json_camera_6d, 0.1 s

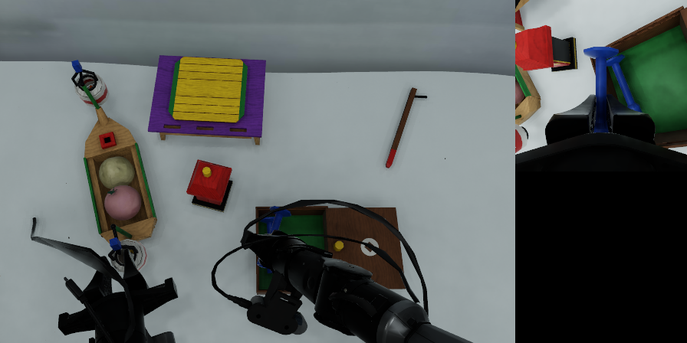R 20 115 698, -32 -10 94, 83 44 34, 11. L -192 127 616, -27 -60 75, 95 -30 10, 25. Camera 791, 0 -36 -93
{"right": {"position": [0.020, 0.115, 0.698], "rotation": [0.448, -0.892, 0.056, 0.833, 0.440, 0.336], "gripper": 0.011}, "left": {"position": [-0.192, 0.127, 0.616], "rotation": [-0.162, -0.742, -0.651, 0.949, -0.297, 0.102], "gripper": 0.025}}

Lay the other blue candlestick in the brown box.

{"right": {"position": [0.044, 0.115, 0.698], "rotation": [0.311, -0.950, -0.013, 0.928, 0.301, 0.220], "gripper": 0.000}, "left": {"position": [-0.192, 0.127, 0.616], "rotation": [-0.161, -0.742, -0.650, 0.950, -0.296, 0.102], "gripper": 0.026}}
